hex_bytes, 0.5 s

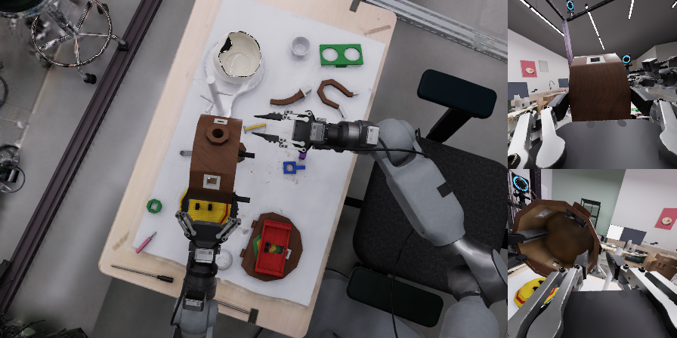R 13 779 201, -99 -6 12, 14 -23 96, 35. L -82 783 67, 14 -31 94, 99 7 -13, 88. Camera 1037, 1 99 13, 100 -1 0

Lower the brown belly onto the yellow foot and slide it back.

7BF8108027E680B8AAA6280080980680080080084B
